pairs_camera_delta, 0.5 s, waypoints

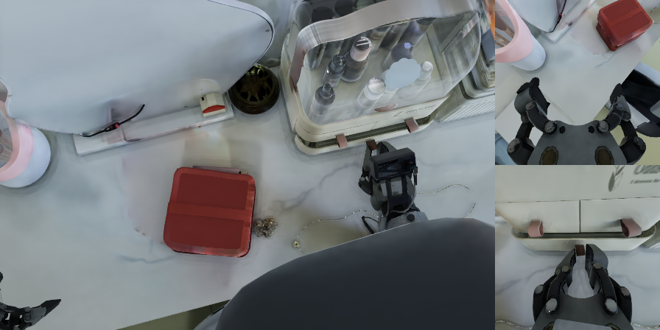R 230 -28 1010, -23 -83 51, 97 -23 5, 16. L -340 169 852, 42 -50 76, 83 54 -11, 119. Camera 1022, 0 -20 -98

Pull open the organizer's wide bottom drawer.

R: position x=+19 y=+78 z=-13 rotation rx=-0.3 ry=+0.1 rz=+0.0 grip=-16 | L: position x=+0 y=+0 z=+0 rotation rx=+0.0 ry=+0.0 rz=+0.1 grip=+1
